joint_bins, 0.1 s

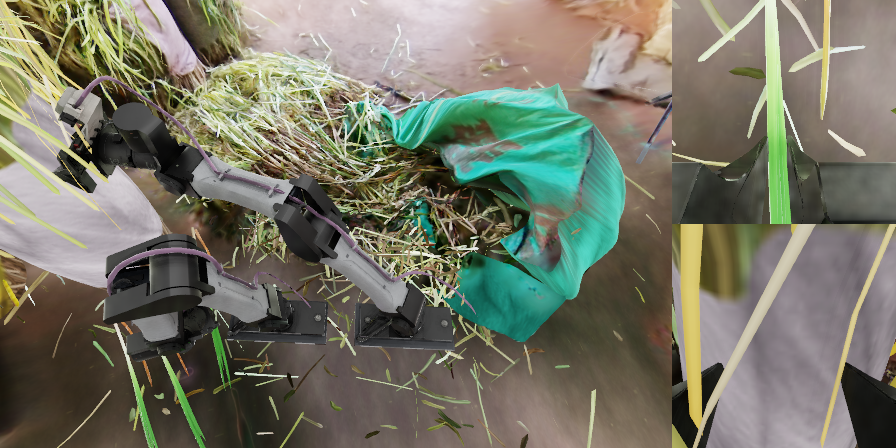R joints 68 139 131 14 -21 3, 209 529 443, 2 99 12, 100 -2 -1, 87. L joints 108 107 28 -14 39 84, 20 348 41, 62 15 -77, 38 -92 12, 13. Camera -193 10 959, 48 2 -88, 4 -100 0

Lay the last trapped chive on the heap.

128 128 128 128 128 128 255 129 128 132 119 128 135 33
